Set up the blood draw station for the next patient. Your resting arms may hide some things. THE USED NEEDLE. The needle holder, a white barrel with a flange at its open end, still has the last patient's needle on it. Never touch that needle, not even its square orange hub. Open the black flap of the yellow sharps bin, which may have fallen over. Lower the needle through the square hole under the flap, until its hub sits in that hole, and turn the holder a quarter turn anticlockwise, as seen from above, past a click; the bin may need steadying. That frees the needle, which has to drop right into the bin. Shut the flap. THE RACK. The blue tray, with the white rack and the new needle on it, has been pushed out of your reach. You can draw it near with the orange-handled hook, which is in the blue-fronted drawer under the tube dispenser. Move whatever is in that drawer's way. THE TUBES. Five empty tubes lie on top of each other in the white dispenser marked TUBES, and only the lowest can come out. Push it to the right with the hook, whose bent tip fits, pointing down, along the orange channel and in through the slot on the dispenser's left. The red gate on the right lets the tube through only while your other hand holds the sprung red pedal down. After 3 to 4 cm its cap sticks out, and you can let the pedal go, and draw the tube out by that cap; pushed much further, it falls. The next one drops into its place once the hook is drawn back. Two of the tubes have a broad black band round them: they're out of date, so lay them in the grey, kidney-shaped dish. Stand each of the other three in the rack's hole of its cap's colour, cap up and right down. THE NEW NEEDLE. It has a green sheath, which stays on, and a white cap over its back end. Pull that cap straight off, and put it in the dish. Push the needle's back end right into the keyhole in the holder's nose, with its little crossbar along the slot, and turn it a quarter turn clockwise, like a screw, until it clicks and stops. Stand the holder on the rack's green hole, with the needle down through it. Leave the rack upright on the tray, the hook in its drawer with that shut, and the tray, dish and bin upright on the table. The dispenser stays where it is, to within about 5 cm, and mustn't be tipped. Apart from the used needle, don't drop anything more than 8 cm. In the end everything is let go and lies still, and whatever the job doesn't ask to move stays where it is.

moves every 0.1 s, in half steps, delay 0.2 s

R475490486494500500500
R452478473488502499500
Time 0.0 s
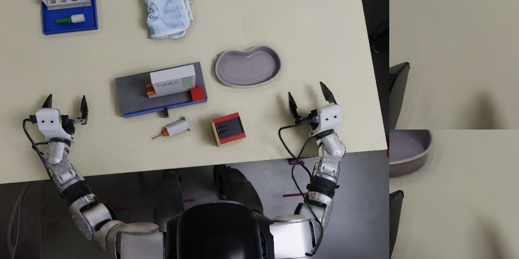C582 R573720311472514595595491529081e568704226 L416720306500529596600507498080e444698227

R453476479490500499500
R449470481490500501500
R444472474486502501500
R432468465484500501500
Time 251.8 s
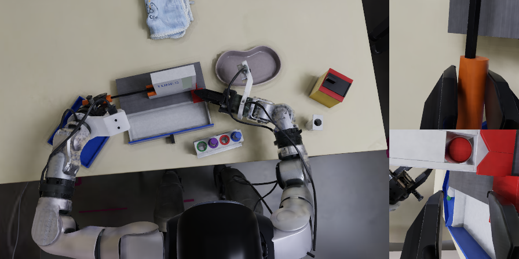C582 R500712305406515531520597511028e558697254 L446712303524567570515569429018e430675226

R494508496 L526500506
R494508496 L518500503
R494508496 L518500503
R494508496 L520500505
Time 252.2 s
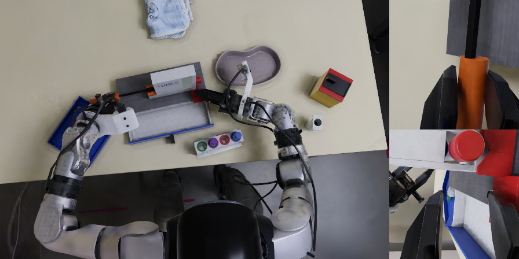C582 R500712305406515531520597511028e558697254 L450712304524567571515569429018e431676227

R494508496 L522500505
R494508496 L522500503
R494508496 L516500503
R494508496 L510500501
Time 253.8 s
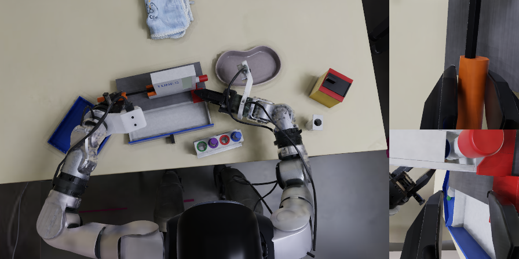C582 R500712305406515531520597511028e558697254 L454713304524567570514569429018e431677228

R500488500498502498500 L490498497
R506470504498504500500 L480498495
R523466520493514510500 L466498494
R534468528495520518500 L458498493
R526480524495516514500 L468500494
R518490525497514512500e484508499 L468498492
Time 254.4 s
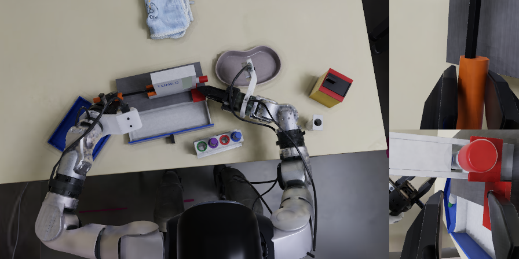C582 R504710308409515538519598506028e558698253 L450712304524566571513570430018e431676227

R512494527497514514500e480506503 L464498492
R507498518497510508500 L470498494
R497496514 L472498494
R483492511 L472498492
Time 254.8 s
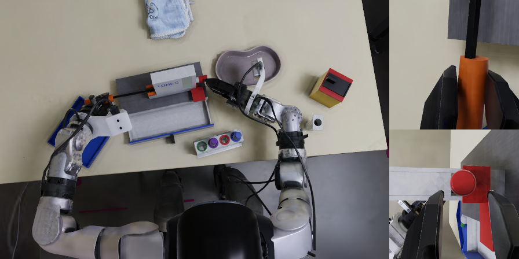C582 R507710312412511545513599502028e557699253 L445712303524566571513570430018e430675226

R479494509 L472498492
R480494505 L478498495
R478494503 L486498495
R478492505 L490498497
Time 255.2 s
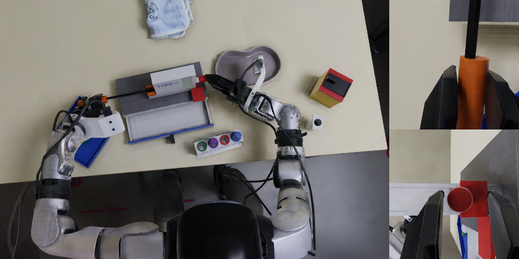C582 R506710314413511548513599501028e555698254 L441712302524566571513570430018e430674226

R480494503 L494498498
R482494501 L496498498
R482494499 L496498498
R482492499 L496498498
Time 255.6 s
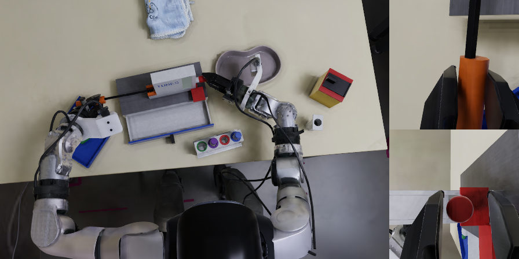C582 R505710315413511548513599500028e554697255 L441712302524566571513570430018e430674226

R482492501 L496498498
R484490499 L496498498
R488490499 L496498498
R488490497
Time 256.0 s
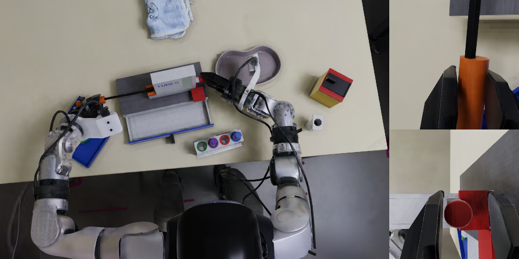C582 R504711316413511548513599500028e554697256 L441712302524566571513570430018e430674226

R490490497
R490490497
R488490495
R490490497
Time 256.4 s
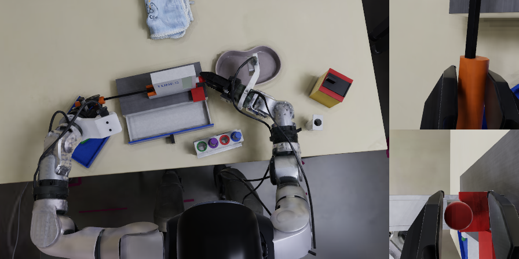C582 R504711316413511548513599500028e553697256 L440712302524567571514570430018e430674225

R490490497
R490490497
R490490495
R490490497
R492490497
R492492497
R492492497
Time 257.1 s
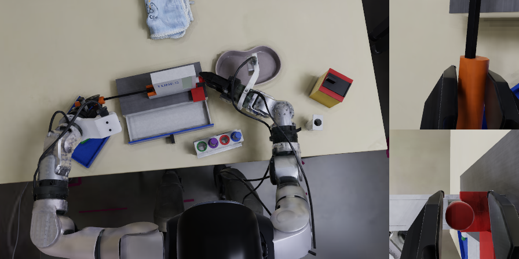C582 R503710316412511547513599501028e553697256 L440712302524567571514570430018e430674225

R492492497
R492492497
R492492497
R492492497
R494492498
R496494500
R498496500
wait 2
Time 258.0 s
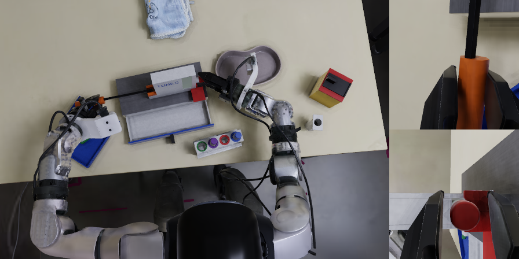C582 R502710316412511546513599502028e553697256 L440712302524567571514570430018e430674225

hold
R500498496
R500500494
R499500492
R501500490
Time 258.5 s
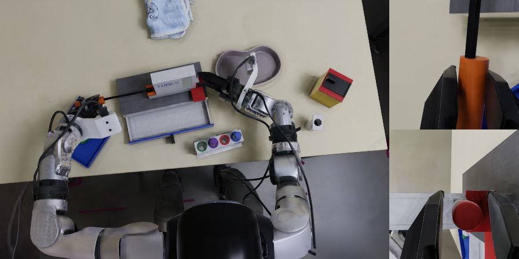C582 R502710315412511546513599502028e553697256 L440712302524567571514570430018e430674225

R500500494
R500498496
hold
hold
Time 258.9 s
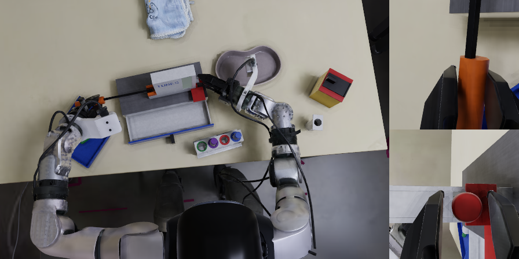C582 R502710314412511546513599502028e553698255 L440712302524567571514570430018e430674225

hold
hold
R500500498500500502472
R500500500500500502472
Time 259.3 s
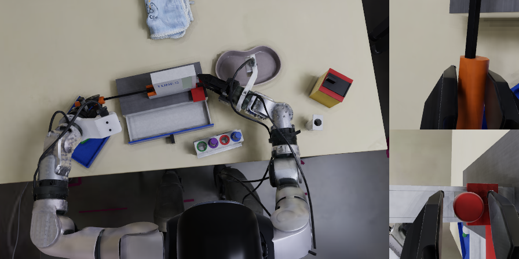C582 R502709314412510546513599502028e553698255 L440712302524567571514570430018e430674225

R500498500500500502484
R500500500500500502485
R500498500500500502485
hold
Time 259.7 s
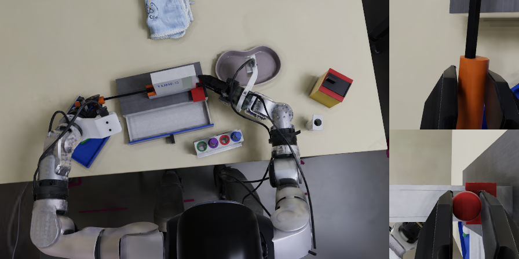C582 R502710314412510546513599502017e554698255 L440712302524567571514570430018e430674225

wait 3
R516498503
R534498508500500506490
R547498511499500508490
R547500513500500506490
R541502511500500504490
R528502508
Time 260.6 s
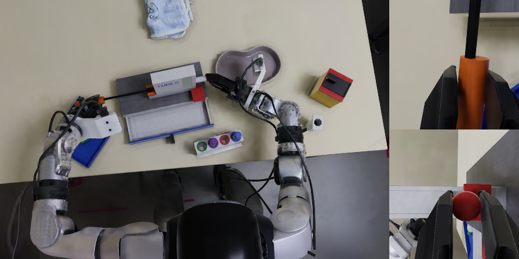C582 R508709315412507546508600501016e556696256 L440712302524567571514570430018e430674225

R524502508500502502490
R523502510
R525502510
R523500510500502500490
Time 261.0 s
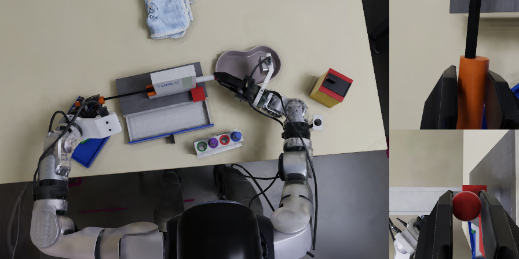C582 R513709316411504546504600500016e558693258 L440712302524567571514570430018e430674225

R522500507
R522502507
R520508503500500498490
R516508503
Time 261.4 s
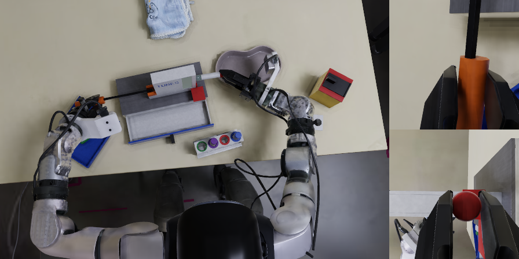C582 R516708317412501547502600501016e559690260 L440712302524567571514570430018e430674225

R510512501
R508510503498500494490
R506506502500500494490
R506506502498500494490
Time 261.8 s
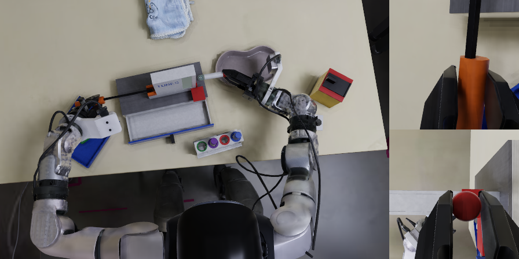C582 R517709317411500546501600500016e559688262 L440712302524567571514570430018e430674225

R506504500
R506506500
R504502502
R506500502
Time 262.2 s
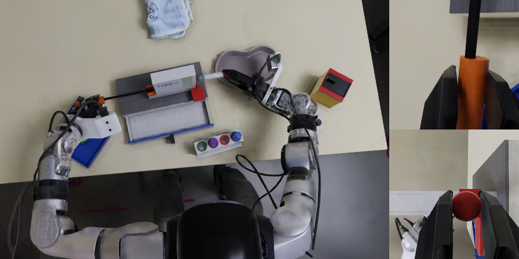C582 R517709317411502546502600500016e559687262 L440712302524567571514570430018e430674225

R506502502
R504502502
R504502502
R504502502
R504502502
R504502502
R504502502
R504500502
R504500502
R504500502
R506502502
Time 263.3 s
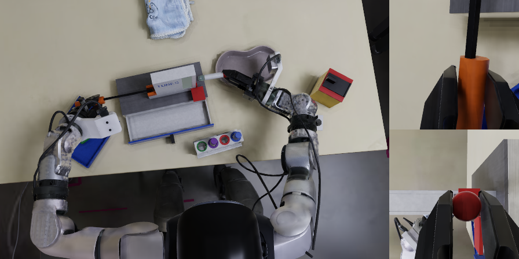C582 R517709317411502546502600500016e559687262 L440712302524567571514570430018e430674225

R506502502
R506504502
R504506500
R504504502
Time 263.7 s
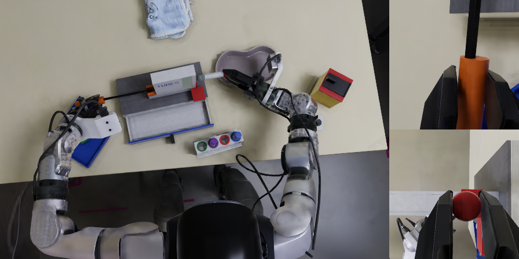C582 R518709317411501546501600500016e559687262 L440712302524567571514570430018e430674225

R504504502
R504504502
R504506500
R504504502
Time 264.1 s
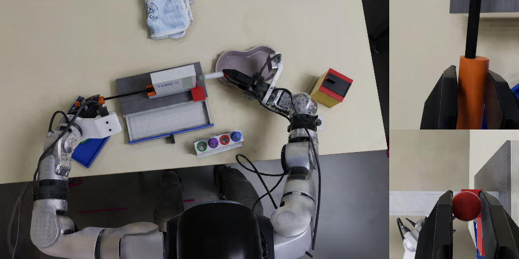C582 R518709317411501546501600500017e559687262 L440712302524567571514570430018e430674225

R504502502
R504502502
R504502502
R504502502
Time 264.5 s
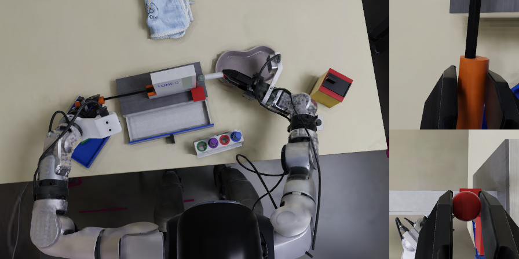C582 R517709317411502546502600500017e559687262 L440712302524567571514570430018e430674225

R506502502
R506502502
R504504502
R504504502
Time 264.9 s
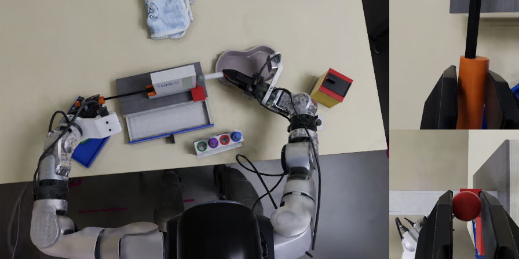C582 R517709317411502546502600500017e559687262 L440712302524567571514570430018e430674225

R504502502
R502498494509496487490
R503492486515492479490
R501478480524488475490
R500472476526486472490
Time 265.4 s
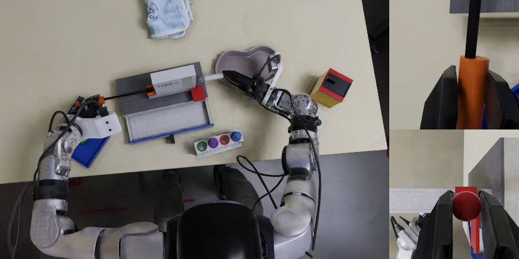C582 R518710316411505545506600501017e560688261 L440712302524567571514570430018e430674225

R500472474528484470490
R502472474528484468490
R502474474528486468490
R502474472528486468490
